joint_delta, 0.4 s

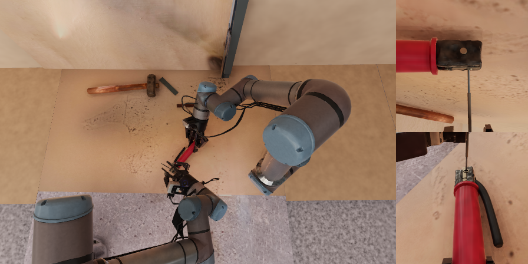R joints 103 -81 131 -114 -55 -276, 235 -127 38, -49 46 -74, 87 30 -39, 33. L joints -17 -64 105 -76 -46 200, 193 19 97, 84 37 -40, -44 89 -11, 30. Camera -16 -32 1103, 28 -13 -95, -43 -90 0

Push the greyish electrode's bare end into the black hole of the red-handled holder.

R496496510485505492467 L484491466553487487526
